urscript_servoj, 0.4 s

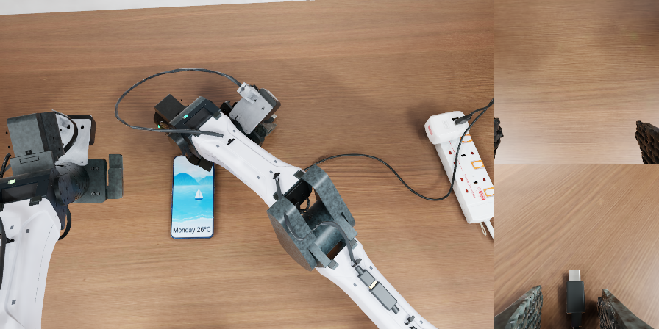R joints 42 164 145 -78 56 98, 470 -14 16, 51 -66 -55, -80 -60 0, 36. L joints 8 85 57 -36 4 11, 345 287 114, 44 -2 -90, -5 -100 0, 89. Camera 44 44 906, 35 -2 -93, -6 -100 0
servoj([0.7283, 2.8670, 2.5355, -1.3540, 0.9816, 1.7146]) # right
rq_move(152) # right
servoj([0.1356, 1.4841, 0.9904, -0.6331, 0.0740, 0.1862]) # left
rq_move(2) # left

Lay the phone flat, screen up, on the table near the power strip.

servoj([0.7255, 2.8773, 2.5177, -1.3498, 0.9821, 1.7094]) # right
rq_move(151) # right
rq_move(1) # left
